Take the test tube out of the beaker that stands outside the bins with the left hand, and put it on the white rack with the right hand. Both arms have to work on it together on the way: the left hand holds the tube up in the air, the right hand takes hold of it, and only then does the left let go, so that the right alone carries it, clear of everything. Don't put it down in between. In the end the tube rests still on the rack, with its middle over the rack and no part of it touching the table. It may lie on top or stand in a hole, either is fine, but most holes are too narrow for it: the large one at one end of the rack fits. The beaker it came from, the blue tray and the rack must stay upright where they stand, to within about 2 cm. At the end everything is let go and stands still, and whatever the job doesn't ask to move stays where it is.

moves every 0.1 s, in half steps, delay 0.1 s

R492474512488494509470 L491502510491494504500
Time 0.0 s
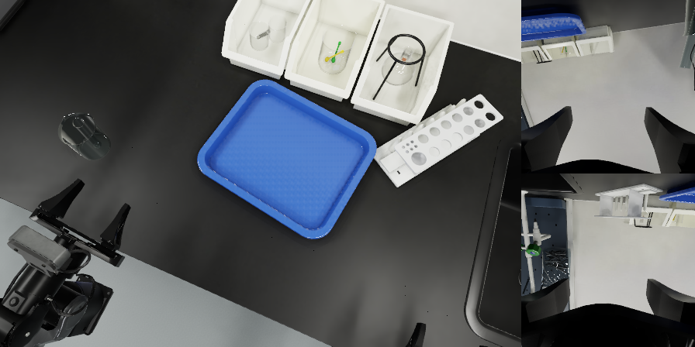C570 R571648242535501594407508535086 L430648296545503589411490545086

R484450526478488515470 L482504520481486506500
R484442524482488514483 L484502519481488506500
R481422533484486515500 L482490520480486504500
R476420544483484516500 L482488524480484504500
R479426540484486513500 L483488522482486503500
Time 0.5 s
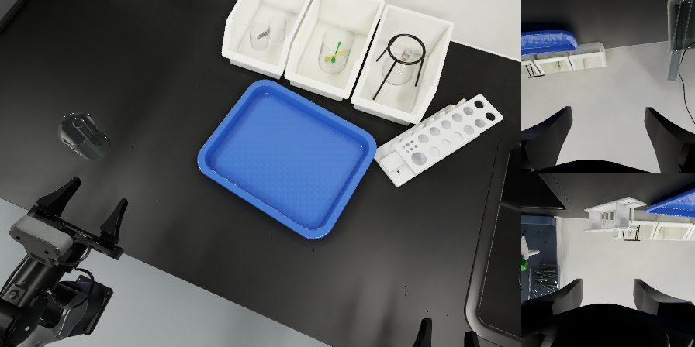C570 R567644248526521594403504526057 L427650299537518591408490539086

R476426548484484515500 L481490523481486501500
R471430557483482516500 L482492524479484502500
R472434554484484515500 L482492524481486501500
R468436560485480512500 L480492525481486501500
R464438566485478512500 L478494526481484501500
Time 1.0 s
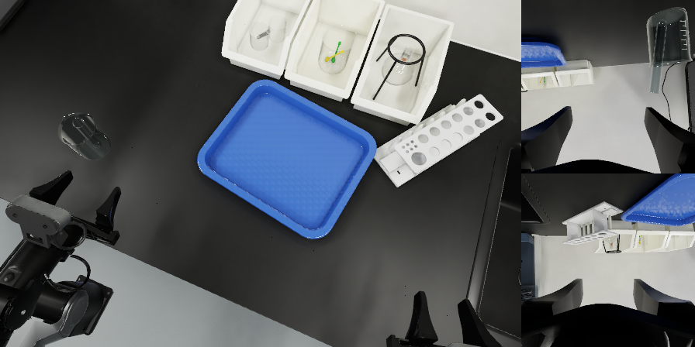C570 R562635258513538592401497515057 L423651303526532591405493530086

R463442564487478511500 L480494525480486499500
R459444566487478511500 L478496526480484499500
R455448570487476511500 L476496527480484499500
R454450568487476511500 L477496524480486499500
R450454569488476513500 L475498525480484499500
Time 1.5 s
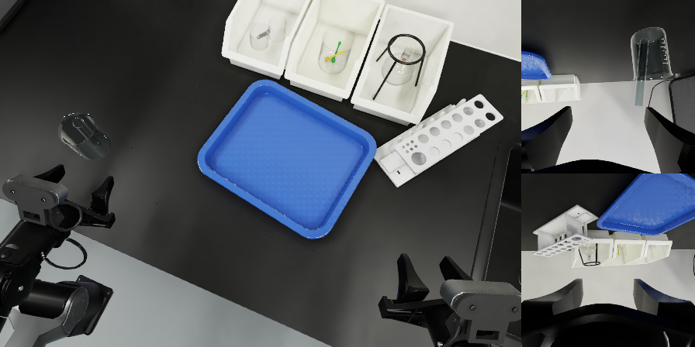C570 R555630272496552585401490502057 L418652308515546588402494520086

R444458570488474513500 L475500525480484497500
R442458566490474513500 L475502525480484497500
R438460566491472514500 L473504524480484497500
R434462563491472514500 L471506524480484497500
R432464561491470514500 L470506523480484497500
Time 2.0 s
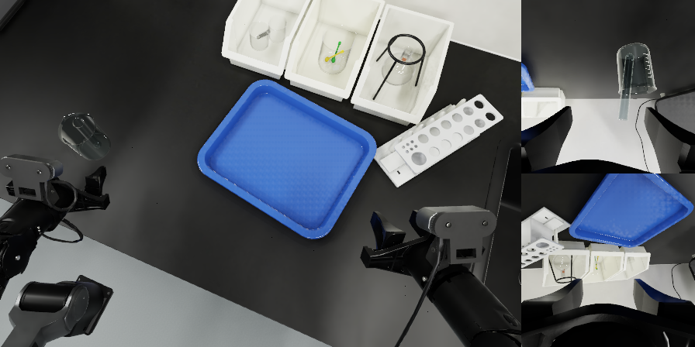C570 R545631287479562575403481489057 L412655313506559581400497509086

R428466557493470516500 L470506523480486497500
R426466553493470516500 L471508520479486495500
R428466546496470517500 L473508519481486495500
R444460527499476513500 L484502513487490494500
R448458516501478513500 L487500510490490496500
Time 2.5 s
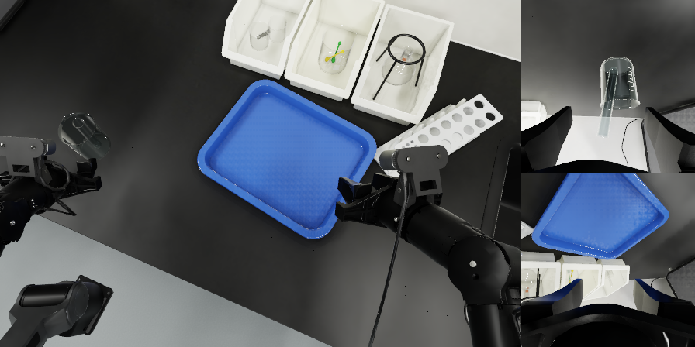C570 R535635301463568563407472477057 L406658317499570572400498500086

R450454509503480512500 L488500507490490496500
R449452507504480511500 L486500508490490496500
R453450501504480511500 L487500505492492497500
R458446497506482510500 L488498503492494497500
R460444492507484512500 L492498501494496496500
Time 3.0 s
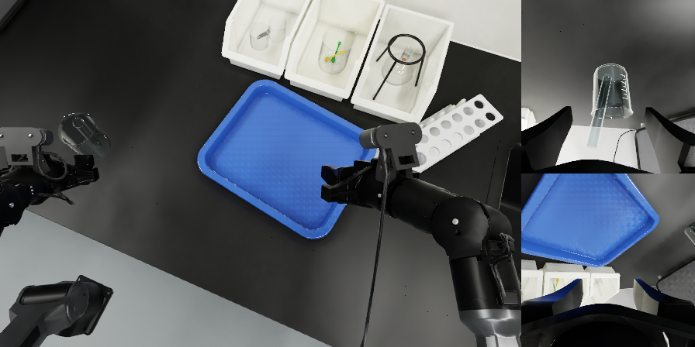C570 R529638307457570557410468472057 L403661319496575566400499495086

R464442491509486512500 L494494502495496498500
R463440489509484512500 L496494501495496498500
R463438489508484510500 L496494501494496496500
R464438486508484510500 L496494501497496497500
R469436482508488510500 L499492498
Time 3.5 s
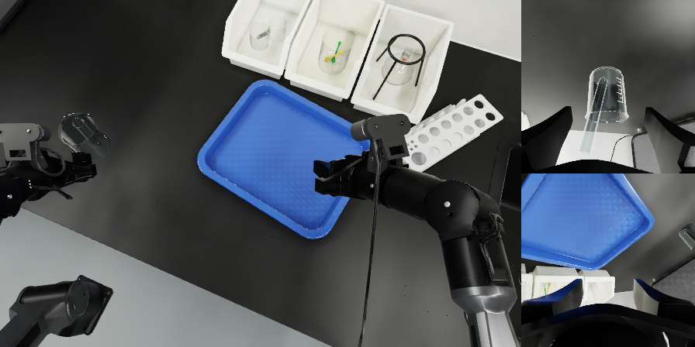C570 R527640309454570554411465469057 L402662319495577564400500493086

R472434479510488509500 L501490497
R473432476510490509500 L501490497
R475430475510490509500 L501490497
R475430475510490509500 L503490497
R475430475510490509500 L503490497
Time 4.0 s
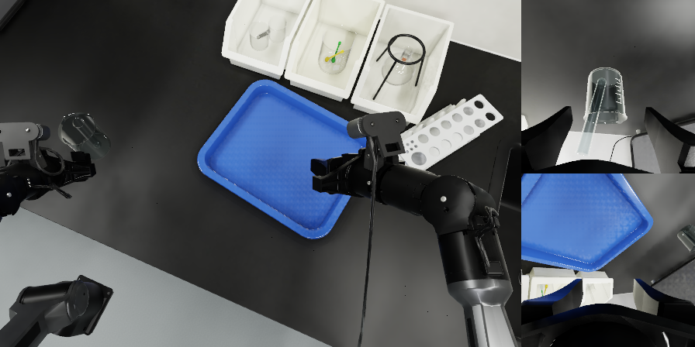C570 R526639310452570553412465468057 L401662319495577563400500493086

R480440478509492507500 L504492499
R487458484509494505500 L502494499
R494478491 L502494499
R499494496
hold
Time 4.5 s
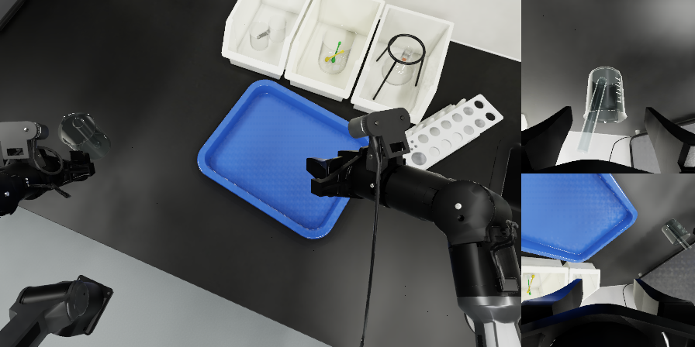C570 R523631307448566554415463463057 L402661319495577563400500492086

hold
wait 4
L502502532504500500500
L500502560509502501500
L499502578511500500500
L493502587513500501500
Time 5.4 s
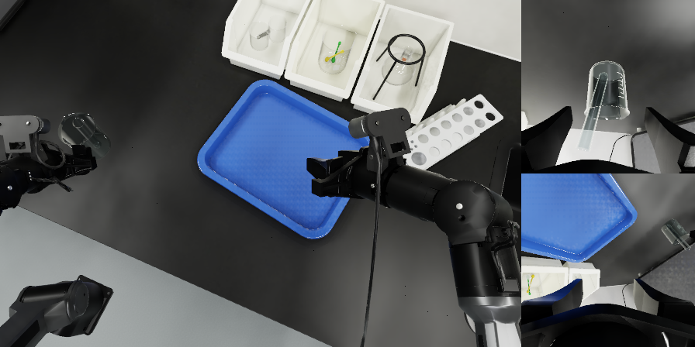C570 R523631307448566554415463463057 L402661326496575565400501493086

L494500588513500501500
L494498582512500502500
L498496559509500501500
L498496548509500501500
L496496545507500502500
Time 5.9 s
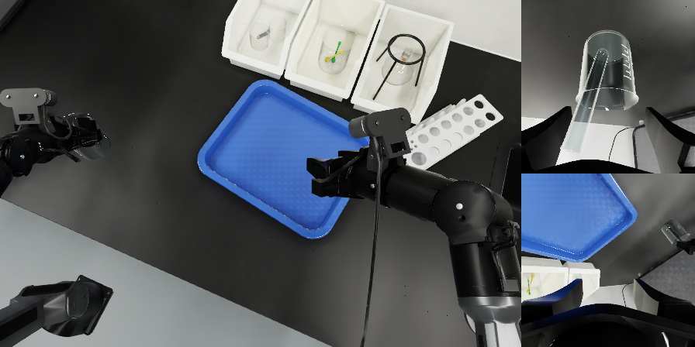C570 R523631307448566554415463463057 L401662339496572569400501493086

L496496545507500502500
L496494538507500502500
L495492532507500502500
L496492527507500502500
L497490525507500502500
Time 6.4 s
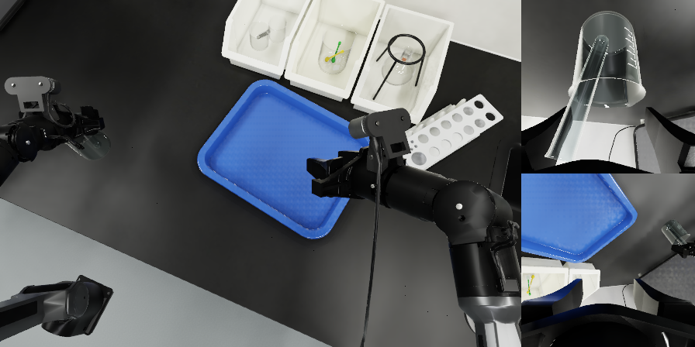C570 R523631307448566554415463463056 L401663346496572569400501493086

L497490525507500502500
L499488524507500502500
L498488522507500502500
L498488516507500502500
L497488510507500502500
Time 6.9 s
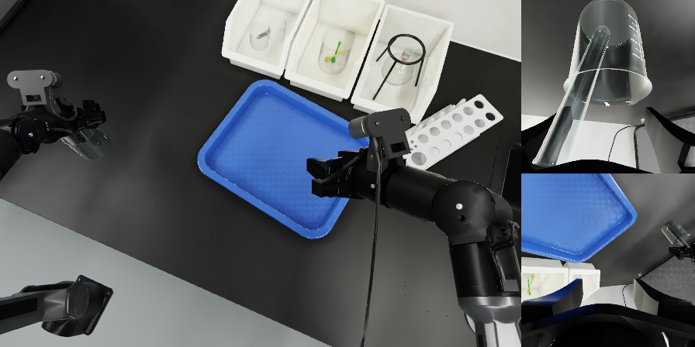C570 R523631307448566554415463463056 L401664349496572570400502492086

L497486508507500502500
L498486505505500502500
L498486505505500502500
L498488505505500502500
L497490503505502502500
L497490503
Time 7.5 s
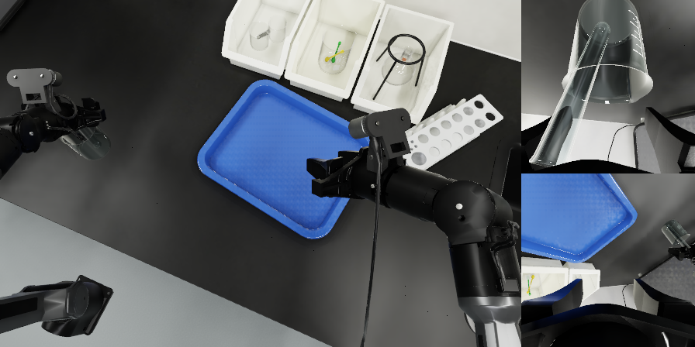C570 R523631307448566554415463463057 L401663350496571571400502492086

L499492503
L498494501
L497496499
L497496499
hold
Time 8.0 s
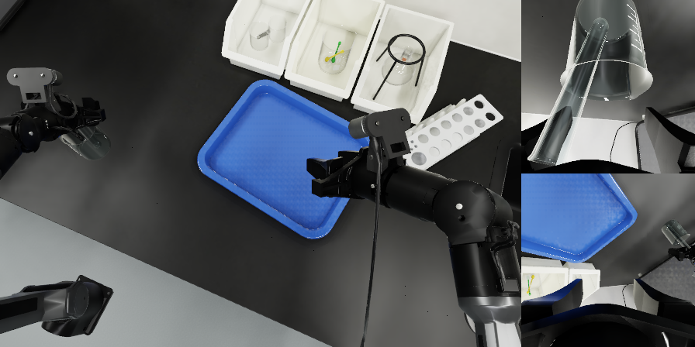C570 R523631307448566554415463463056 L401662350496570572400501493086

hold
hold
hold
L500502500500500500460
L500502500500500500460
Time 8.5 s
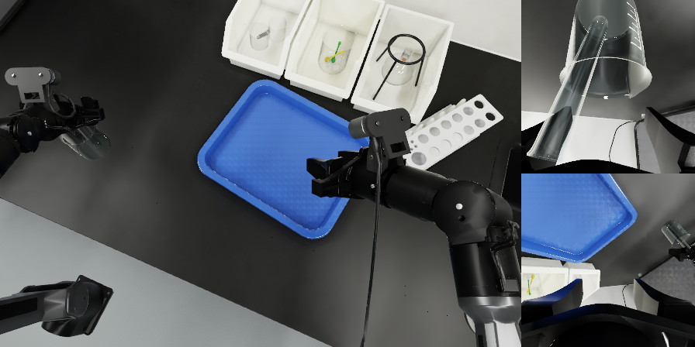C570 R523631307448566554415463463056 L401662350496569572400501493071

L499502498500500500460
L501502497498500501460
L501502497498500501471
L502500499500500500488
hold
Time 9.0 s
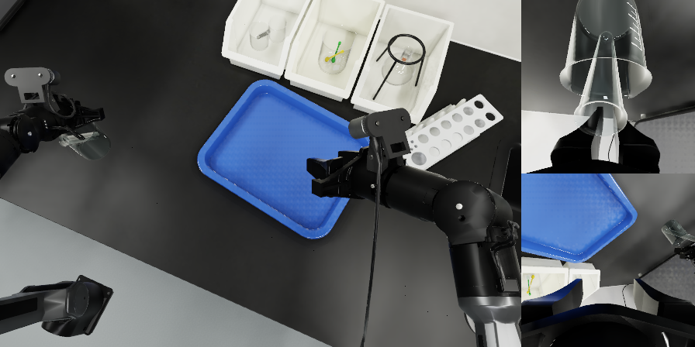C570 R523631307448566554415463463056 L400662350496569572400502492010

hold
hold
hold
hold
hold
hold
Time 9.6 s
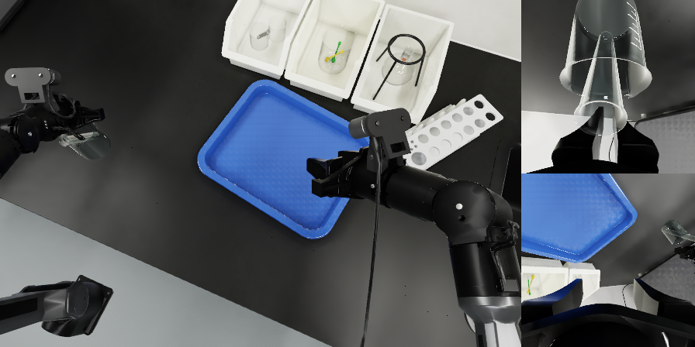C570 R523631307448566554415463463056 L401662350496569572400501493010

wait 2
L500502500500500500540
L500500500500500500540
L500500500500500500540
L498500501500500500540
L498500501500500500528
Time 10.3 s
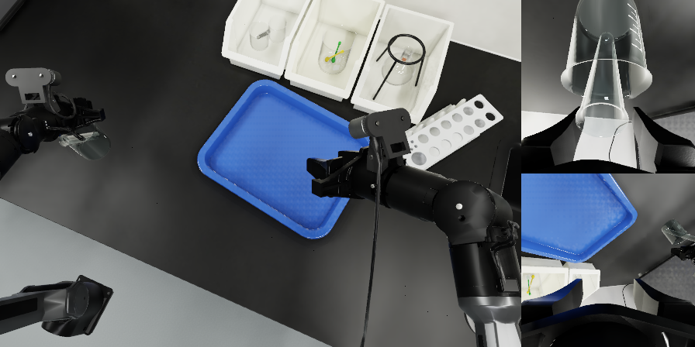C570 R523631307448566554415463463056 L401662350496569572400501493074

L498500501500500500511
hold
hold
hold
hold
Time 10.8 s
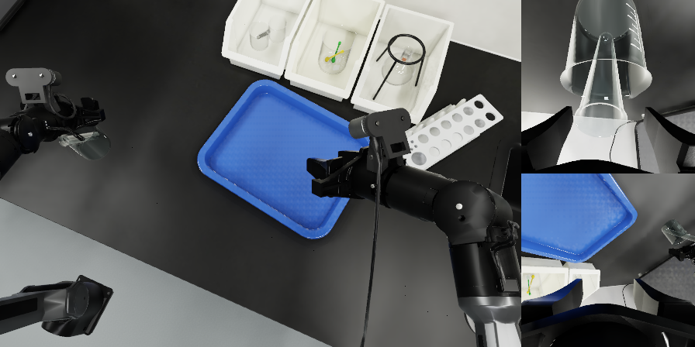C570 R523631307448566554415463463056 L401662350496569572400501494084

hold
L500498474
L502498452
L504498440
L503500458
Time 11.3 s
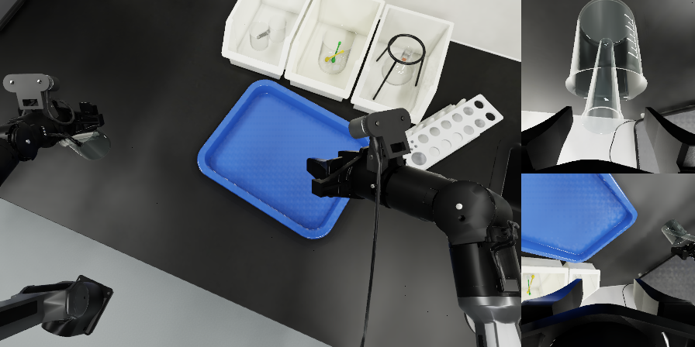C570 R523631307448566554415463463056 L401661344496569573400501493084

L503506464
L502508467
L504510466
L503510471
L502512473
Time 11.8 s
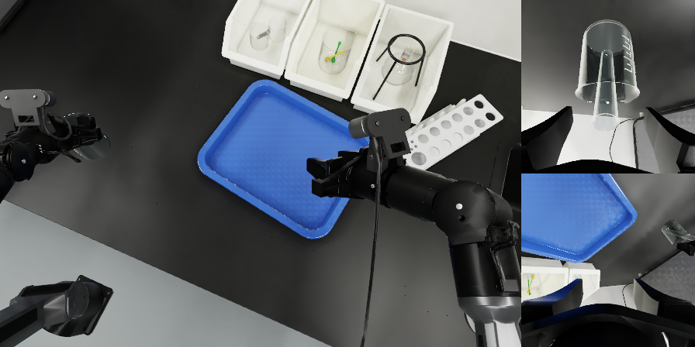C570 R523631307448566554415463463056 L402660338496568573400501493084

L501512476
L502512478
L503512480
L502512482
L501512487
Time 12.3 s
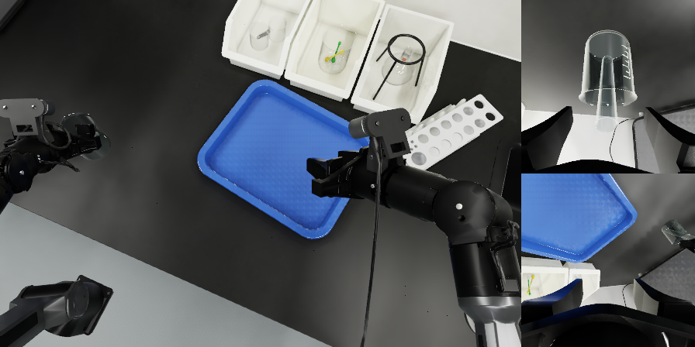C570 R523631307448566554415463463056 L402660334496568574400501493084

L501512491
L500514494
L500514496
L500512496
L501510497
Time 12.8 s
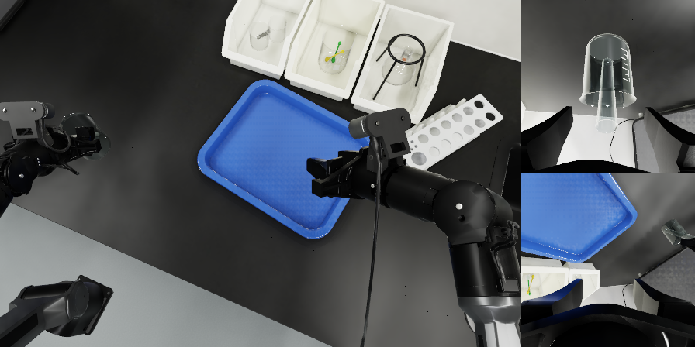C570 R523631307448566554415463463056 L402661333496568573400501493084

L501510497
L500508500
L500506500
L500504500
hold
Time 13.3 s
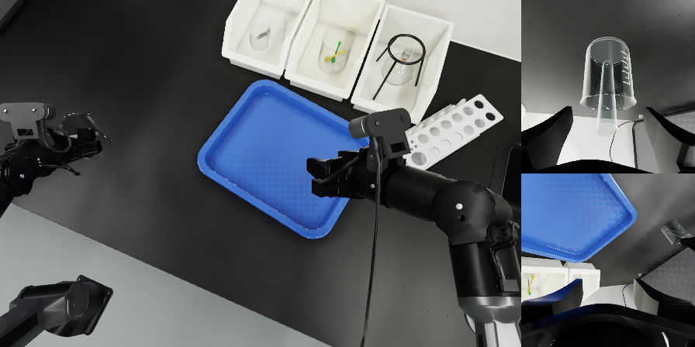C570 R523631307448566554415463463056 L402661333496569572400501493084

hold
hold
L500500500498500501460
L500500500500500500460
L501498502501500502460
L501498502501502502460
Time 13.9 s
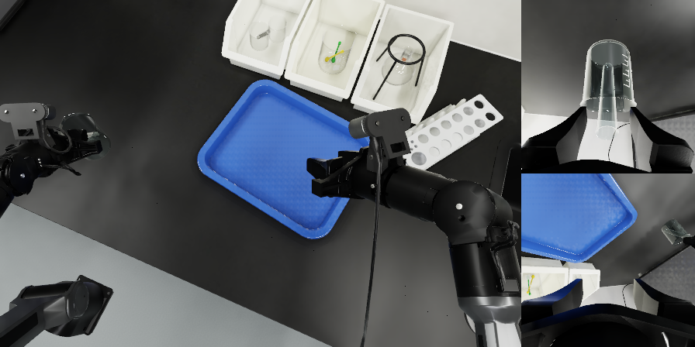C570 R523631307448566554415463463056 L402662333496570572400502492038

L501498502501502502472
L501498502501502502489
L501498502500500500491
L501498502500500500491
L501498502500500500491
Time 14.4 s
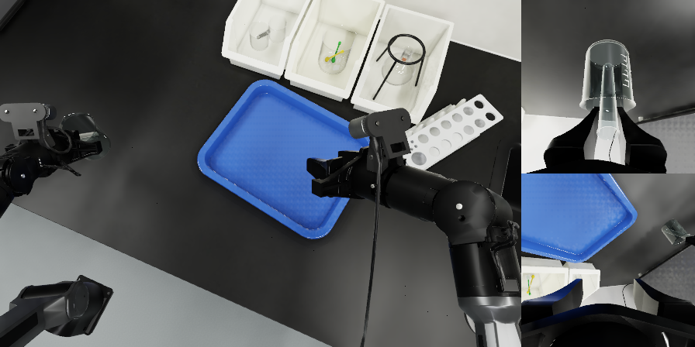C570 R523631307448566554415463463056 L402662333496570572400501493020

hold
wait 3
L500470494
L501440487
L501416480
L502434482
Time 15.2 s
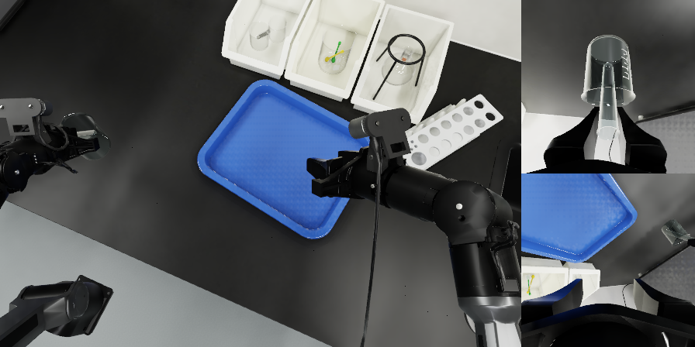C570 R523631307448566554415463463056 L402655332496570571400501493020

L503436480
L504430477
L505416474
L503436481
R500500496503494497500 L527450487499506492490
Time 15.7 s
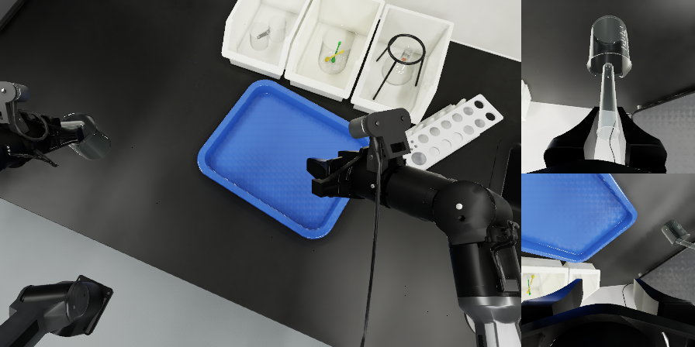C570 R523631307448566554415463463056 L403640329496570572400501493020

R501500491509488494500 L551456493498512484490
R500502489510484494500 L563454496496514480490
R499502486512482493500 L578468501495516476490
R498502484512482493500 L587486507494518474490
R498502484512482493500 L592500509491518471490
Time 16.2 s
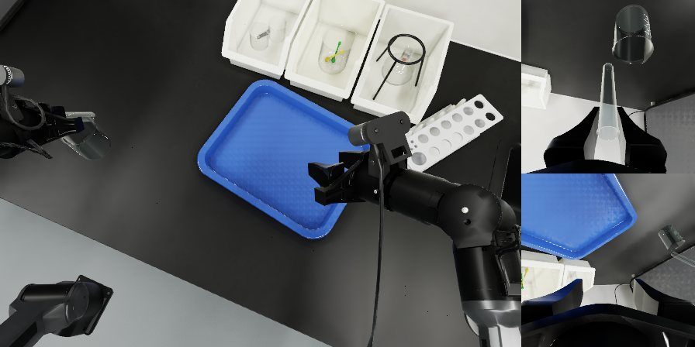C570 R524631305445564554417470453056 L414632329509570570401511502020

R496500484512482493500 L594504508490518470490
R496502484512482493500 L597502505488518470490
R496502484512482493500 L598500504488518470490
R496502484512480493500 L601498499488518470490
R496502484512480493500 L601498494487518468490
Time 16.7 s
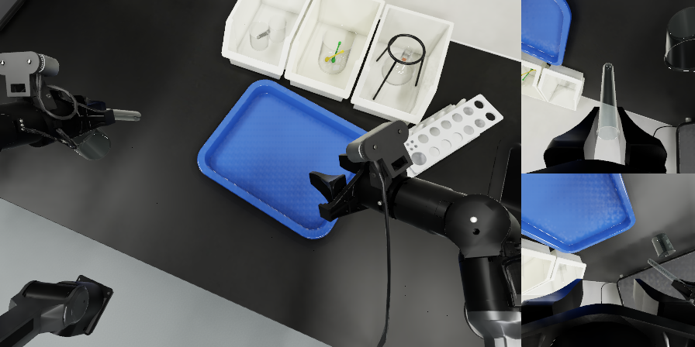C570 R524631303443561555422480441056 L431633331530571563405528513020

R495502483513480495500 L600496491486518469490
R494504479511480496500 L600494486484518470490
R492504480511480496500 L602492481484518470490
R492502480511480496500 L603492476483518468490
R491504482506486498500 L572492480486512475490
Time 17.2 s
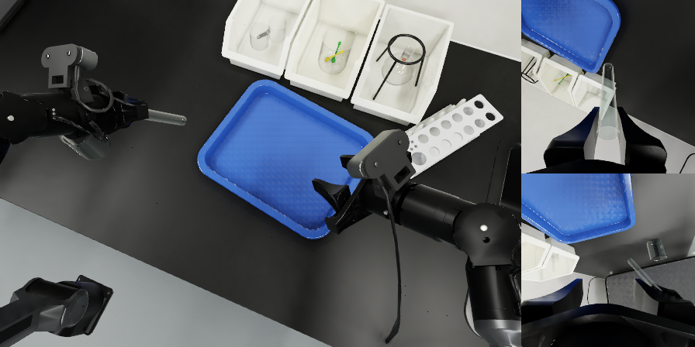C570 R524630301440558556428492431056 L450632331548570553413545520020

R491504482506484498500 L570490476486512475490
R490504480506484500500 L577486472484514476490
R490504480510482498500 L594486465483518472490
R488504481504484500500 L570486470485514478490
R488504481506484500500 L570486466484514476490
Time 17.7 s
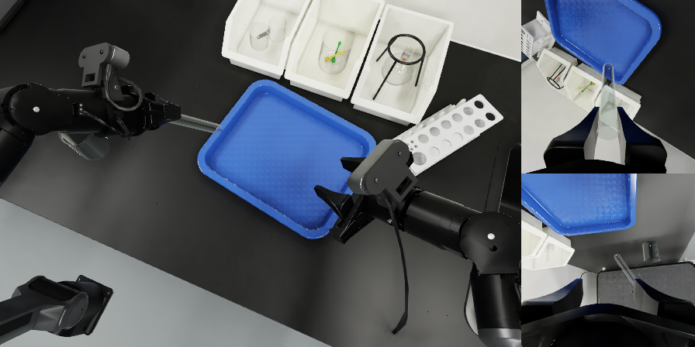C570 R524629300438555556433502425056 L463632328560568543420556523020

R488504481506484500500 L578482463481514475490
R487504479510482498500 L592480455478518472490
R489504483504484500500 L569482462482514477490
R489504483506484500500 L567480456480514476490
R488504481506484500500 L573476450480516476490
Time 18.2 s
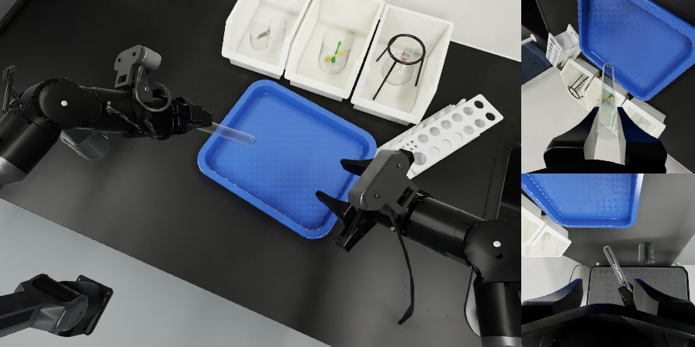C570 R525629298437552557439511422056 L475632324569564533428565523020

R487504477508482499500 L587472442476520473490
R486504482504484500500 L566474450480516478490
R486504482505484502500 L565474446480516476490
R486504482507484502500 L569470440477516475490
R487504479509482501500 L575468434474518474490
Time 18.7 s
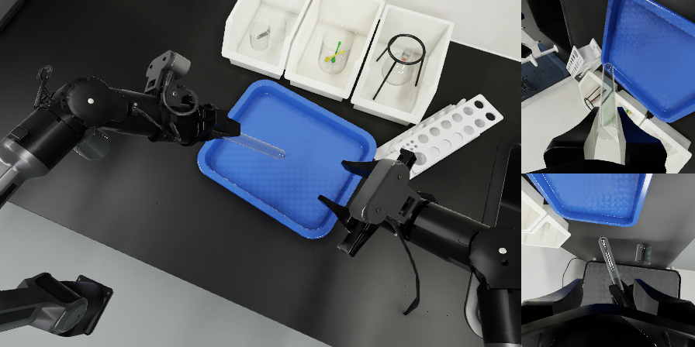C570 R525628297435549558444521420056 L489631318578560520437575522020

R486504482505484502500 L560466444479516478490
R487504484503486503500 L548466447479514480490
R484504483501486504500 L542466449481514480490
R484504483501486504500 L541466445481514480490
R484504483500486504500 L536466449482512481490
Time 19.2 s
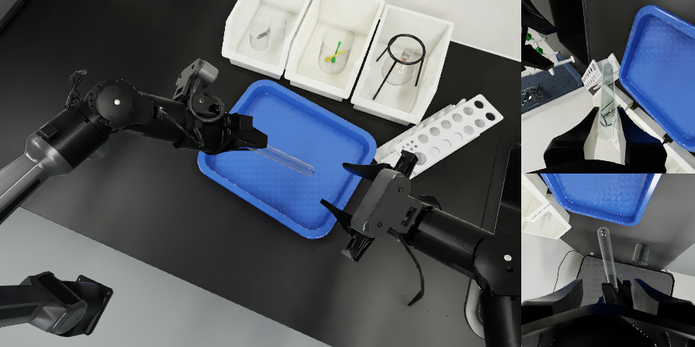C570 R525628296434547559449530419056 L498630313583555510444581518020

R483504485498488505500 L528466452485512484490
R483506485496488506500 L524466456487512484490
R483506485496488506500 L521466460487510484490
R483506485496488506500 L521466460487510484490
R483506483496488506500 L520466458488510485490
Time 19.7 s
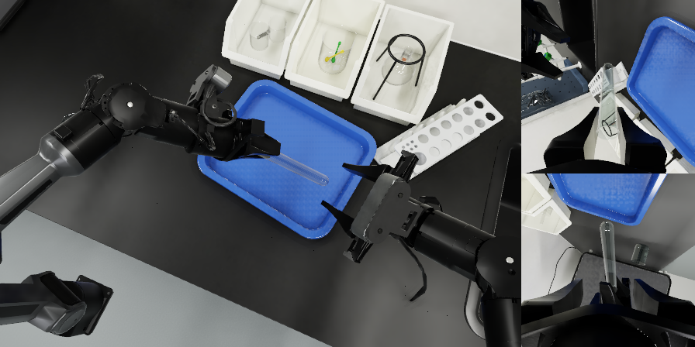C570 R525627295433546559452534419056 L503630310585553506447583515020

R486504486498490505500 L519464460488510485490
R492506490497494503500 L514464464490510487490
R497504497 L509466468490508487490
L505466468490508487490
L503466469491508488490
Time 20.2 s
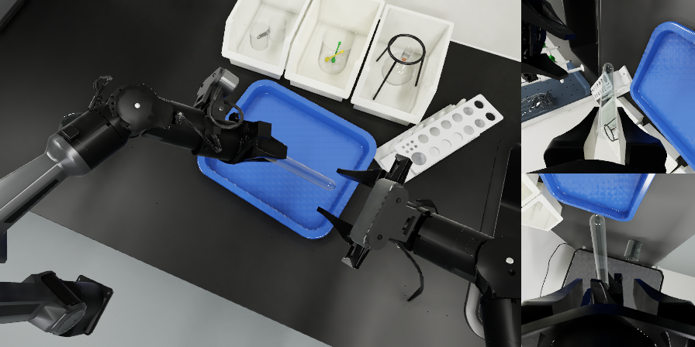C570 R523628293430545556454532417056 L505629309585552504448584515020

L503468469491508488490
L503468469491508488490
L502470473494506490490
L501474480496504491490
L499482487498502494490
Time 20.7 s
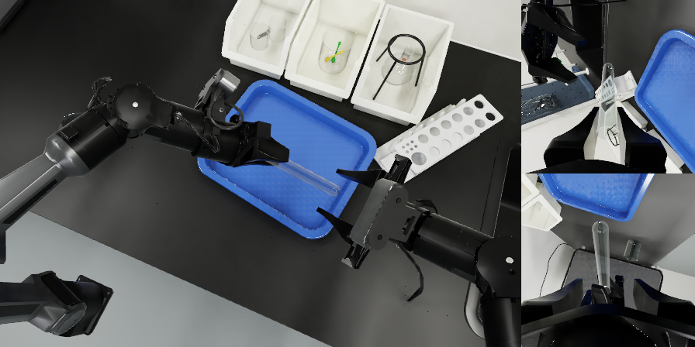C570 R523628293430545555455531417056 L505626306587549500452587513020

L498492494
hold
hold
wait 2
R486508514504496500500
R477516524506494500500
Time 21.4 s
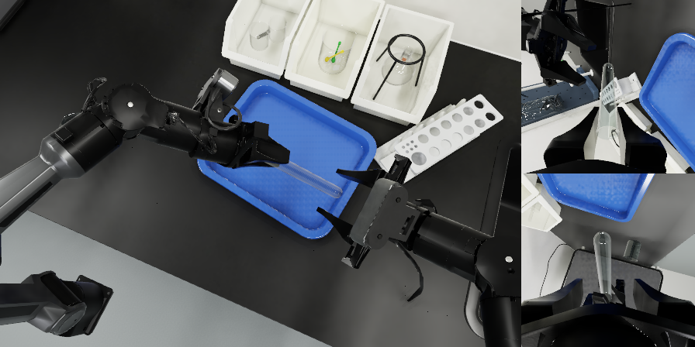C570 R523628294430545555455531416056 L505625305588547499453587513020

R471520531508492499500
R480512525507496497500
R481506523506498498500
R482500520506500498500
R481498518506500498500
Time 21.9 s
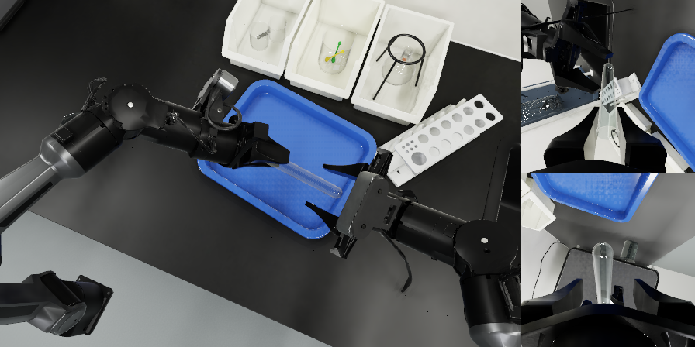C570 R519633298427544552458531415056 L505625305588548499453587513020

R483498517507500497500
R484498515507500497500
R486498514507500497500
R486496514506500498500
R487494511506500498500
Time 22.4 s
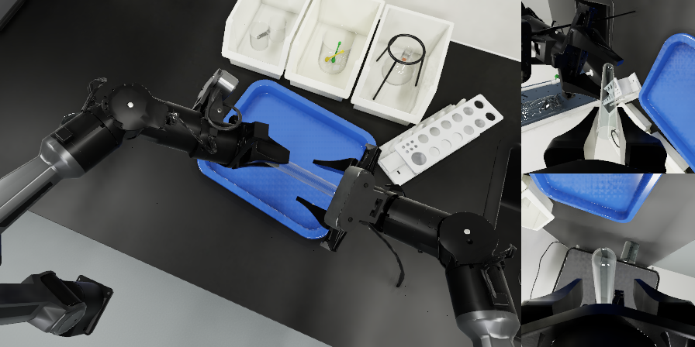C570 R516635300427544552459532415056 L505625305588548499453587513020

R490492508506500498500
R493490505506500498500
R497488503506500498500
R497486503507500497500
R499486503507500497500
R499486503506500498500
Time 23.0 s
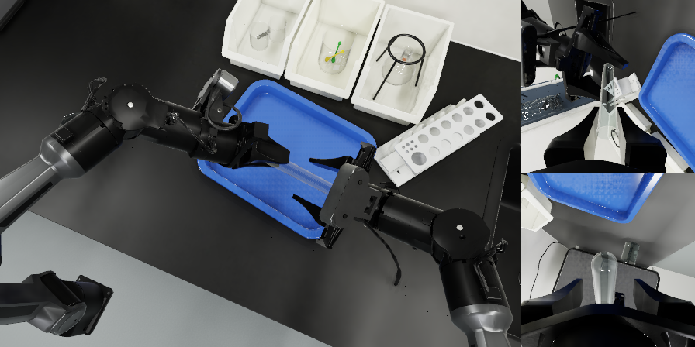C570 R515636301427544552459533415056 L505625305588548499453587513020

R498488501
R497490499
R499494498
R499496498
hold
